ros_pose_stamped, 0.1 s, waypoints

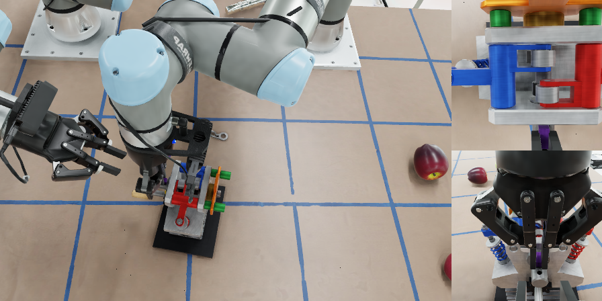R 561 -136 218, 16 86 -49, 98 -18 0, 29. L 574 -62 185, -1 1 -100, 98 -19 -1, 8. Camera 866 18 799, -50 6 -87, 2 100 6
right_pose: {position: {x: 0.5609, y: -0.1357, z: 0.2177}, orientation: {x: -0.665, y: -0.552, z: -0.386, w: 0.324}}
right_gripper: {position: 0.0288}
left_pose: {position: {x: 0.5744, y: -0.0622, z: 0.1848}, orientation: {x: -0.770, y: -0.638, z: 0.001, w: 0.005}}
left_gripper: {position: 0.0083}

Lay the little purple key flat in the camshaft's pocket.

right_pose: {position: {x: 0.5613, y: -0.1355, z: 0.2182}, orientation: {x: -0.665, y: -0.552, z: -0.386, w: 0.323}}
right_gripper: {position: 0.0291}
left_pose: {position: {x: 0.5746, y: -0.0627, z: 0.1818}, orientation: {x: -0.770, y: -0.638, z: 0.001, w: 0.006}}
left_gripper: {position: 0.0000}
